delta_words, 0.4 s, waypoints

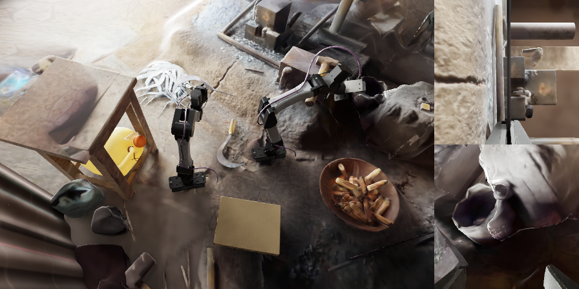R 638 853 822, 87 43 26, 3 48 -87, 46. L -74 1049 1061, 21 1 98, 0 -100 1, 2. Camera 1280, 0 85 52, 100 0 0

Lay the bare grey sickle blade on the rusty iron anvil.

R left 102 up 62 away 109 tipaway 23 ccw 22 tipright 3 close 1 L right 58 up 26 away 28 tipnear 1 cw 19 close 2
